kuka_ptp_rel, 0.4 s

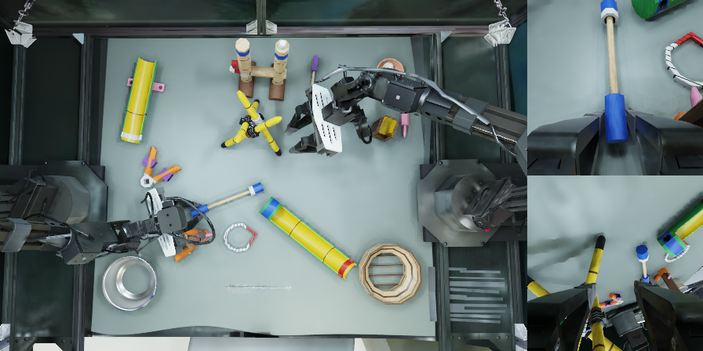R joints -38 8 27 50 50 113, 135 -65 101, -33 54 -77, -94 -9 34, 37. L joints -22 3 66 122 34 -157, -18 151 12, 22 -71 -66, -95 -30 0, 17. Camera 3 -2 854, 7 0 -100, 0 -100 0

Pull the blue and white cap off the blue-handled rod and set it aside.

R: PTP_REL {A1 2.15, A2 -3.55, A3 0.28, A4 -3.37, A5 0.43, A6 -9.86}
R: GRIP(38.4)
L: PTP_REL {A1 0.02, A2 -0.03, A3 0.00, A4 -0.01, A5 -0.06, A6 0.00}
L: GRIP(0.3)
